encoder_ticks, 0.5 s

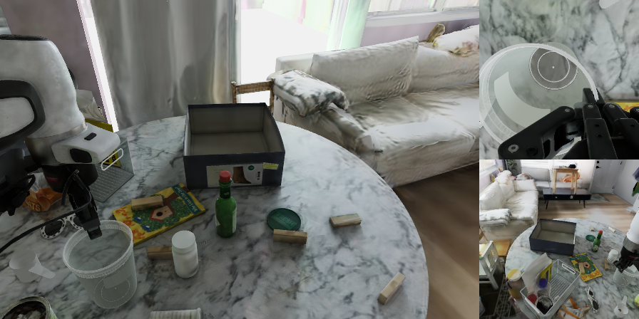R joints -3 -5 -3 -150 -11 145 24, 419 -59 121, -4 -10 -99, 38 92 -11, 4. Camera 243 -503 576, 68 45 -58, 57 -82 2
2013,1993,2013,338,1921,3702,2326,4

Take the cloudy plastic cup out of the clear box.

2014,1994,2013,340,1927,3697,2322,30
